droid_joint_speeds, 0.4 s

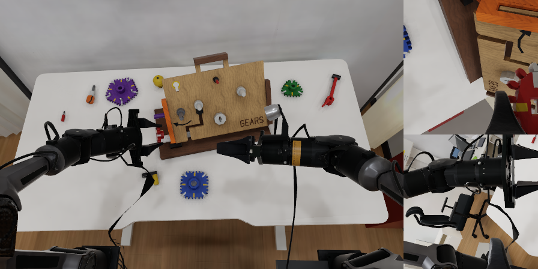R joints 19 85 -35 -77 -63 108, 234 -24 320, 13 97 -20, 39 -23 -89, 39. L joints -4 91 -37 -82 32 -16, 323 160 192, 41 -60 -69, 87 4 49, 43. Camera 14 -10 873, 41 6 -91, 2 -100 -6

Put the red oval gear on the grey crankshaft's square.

[0.00, 0.00, 0.00, 0.00, 0.00, 0.00, 0.60, -0.23, -0.17, -0.05, -0.09, 0.54, -0.24, 1.00]
